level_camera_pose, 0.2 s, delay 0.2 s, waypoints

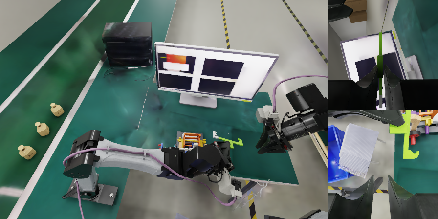R 318 564 269, -73 69 -3, 11 17 98, 20. L 226 599 295, 88 31 37, -30 95 -10, 8. Camera 869, 0 79 61, 100 0 0
R580641317427569497511517598020 L557650324588531537470595490008

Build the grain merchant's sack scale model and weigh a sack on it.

R581641316428569497510515598019 L556649324588531537471595489000
